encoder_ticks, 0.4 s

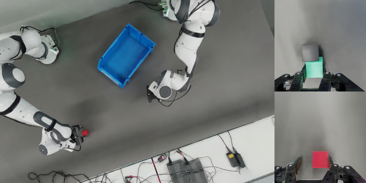R joints -13 41 15 -101 22 138 -106, 653 -434 30, -1 42 -91, 100 -2 -2, 61. L joints -14 40 -18 -102 16 138 60, 556 191 28, -3 0 -100, -99 16 3, 35. Camera 563 22 1403, -5 2 -100, 32 95 0
1899,2514,2214,895,2297,3622,842,61,1892,2509,1844,892,2233,3618,2727,35

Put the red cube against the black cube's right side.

1905,2541,2215,924,2297,3627,842,0,1881,2514,1855,898,2243,3620,2708,0
